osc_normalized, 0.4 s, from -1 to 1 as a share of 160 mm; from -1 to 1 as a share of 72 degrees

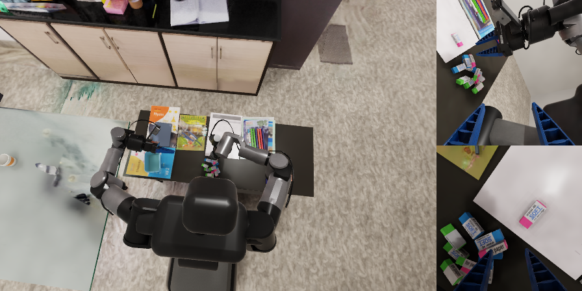R 369 -31 69, 5 14 -99, 63 -77 -8, 39. L 328 223 216, -5 -97 -24, -37 -21 91, 54. Camera 63 -47 1266, 30 2 -95, 10 -100 1

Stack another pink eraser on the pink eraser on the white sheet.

[-0.133, -0.005, 0.067, 0.055, 0.011, 0.268, -0.07, 0.000, 0.000, 0.000, 0.000, 0.000, 0.000, -0.08]
